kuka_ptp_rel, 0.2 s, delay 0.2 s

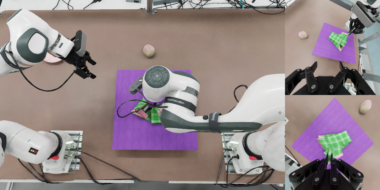R joints 46 1 27 -121 -4 122 31, 174 -9 252, 4 0 -100, 68 -74 3, 12. L joints -22 -29 2 -147 -35 116 72, 325 270 315, -15 -54 -83, -95 -14 26, 84. Camera -39 31 1042, 32 2 -95, 0 -100 -2

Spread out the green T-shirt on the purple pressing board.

R: PTP_REL {A1 -0.70, A2 -0.46, A3 -0.75, A4 3.79, A5 0.99, A6 -5.35, A7 3.73}
R: GRIP(0.2)
L: GRIP(84.0)
